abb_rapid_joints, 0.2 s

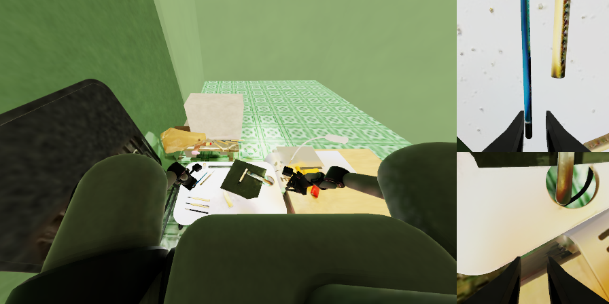R joints -16 74 -47 -109 20 20 -29, 400 -264 102, 20 38 -90, 88 -47 0, 23. L joints -3 43 -23 -98 7 56 -29, 452 269 32, 19 -14 -97, -58 -81 1, 19. Torso joints 252. Base. Camera 64 58 726, 69 0 -72, 0 -100 0
T_ROB_R: MoveAbsJ [-15.6,73.9,-46.8,-108.7,20.3,20.2,-29.2], vmax, fine, tool0;
T_ROB_R: g_MoveTo 22.9;
T_ROB_L: MoveAbsJ [-3.4,43.5,-22.9,-98.4,7.1,55.5,-28.9], vmax, fine, tool0;
T_ROB_L: g_MoveTo 18.5;
Set_torso [252.0];
Set_base [0.0,0.0,0.0];

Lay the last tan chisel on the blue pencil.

T_ROB_R: g_MoveTo 24.2;
T_ROB_L: MoveAbsJ [-3.4,44.0,-22.1,-104.4,9.7,60.3,-25.6], vmax, fine, tool0;
T_ROB_L: g_MoveTo 37.4;
